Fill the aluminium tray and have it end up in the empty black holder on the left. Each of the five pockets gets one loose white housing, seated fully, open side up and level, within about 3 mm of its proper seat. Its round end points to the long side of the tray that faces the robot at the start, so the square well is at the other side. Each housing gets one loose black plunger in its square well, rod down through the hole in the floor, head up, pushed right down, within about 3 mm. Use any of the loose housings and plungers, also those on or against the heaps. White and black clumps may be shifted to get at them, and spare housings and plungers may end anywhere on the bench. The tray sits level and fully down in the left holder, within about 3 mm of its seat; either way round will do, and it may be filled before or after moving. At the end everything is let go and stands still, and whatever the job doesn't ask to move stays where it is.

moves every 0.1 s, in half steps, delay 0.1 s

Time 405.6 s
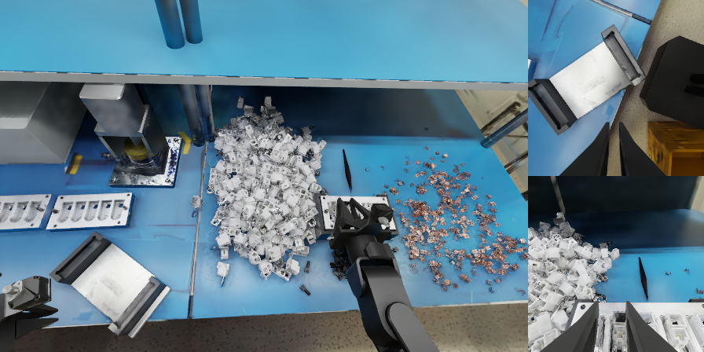C559 R553619306495523597600504504025e586590191 L432608250531594513540500409009e366553186

R502508498
R502506498
R500506498
R500504498
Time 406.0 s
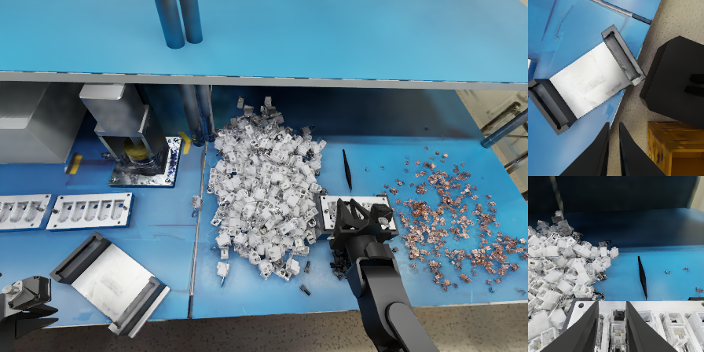C559 R554620305496524597600504503025e586590191 L432608250531594513540500409009e366553186

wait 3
R502498500
R502496500
R504494500
R504490502
R504490502
R504490502
R504488502
R504488502
R504490502
R500492502
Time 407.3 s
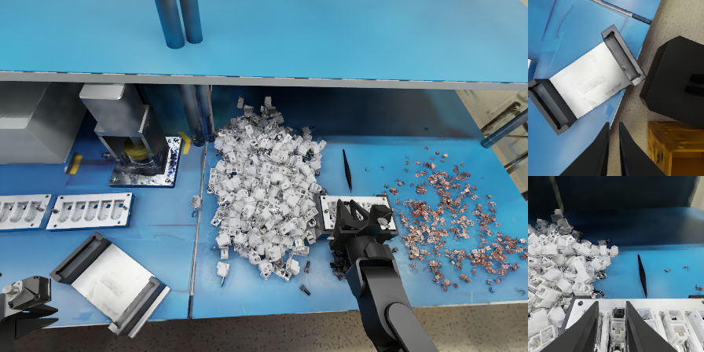C559 R554621305496524597600504503025e586590191 L432608250531594513540500409009e366553186

R500492502
R500492502
R500494502
R500494502
R502496502
R502496502
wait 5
R502496502
R502496500
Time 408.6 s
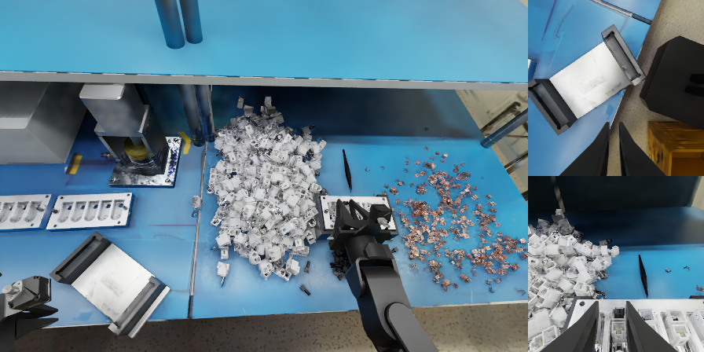C559 R553620305495524597600504504025e586590191 L432608250531594513540500409009e366553186

R502496500
hold
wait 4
R502500500500500500487
R502500500500500500487
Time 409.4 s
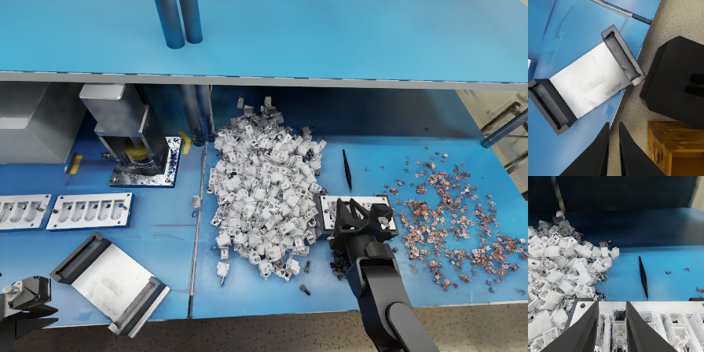C559 R553620305495524597600504504019e586590191 L432608250531594513540500409009e366553186

R502500500500500500493
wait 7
R500502500
R500504500
R500510498
R498514498
R498516498
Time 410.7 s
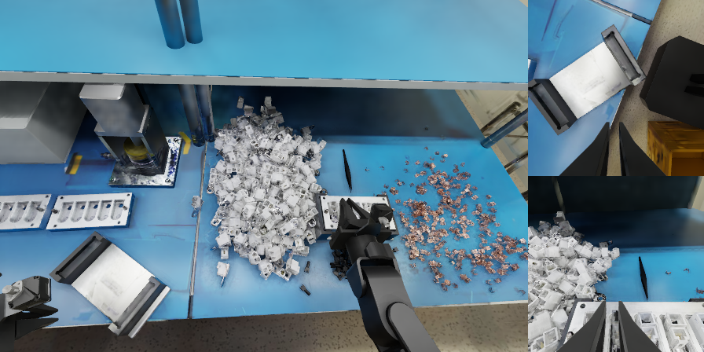C559 R553619306495523597600504504012e586590191 L432608250531594513540500409009e366553186

R498518498
R498520496
R500522496
R498522496
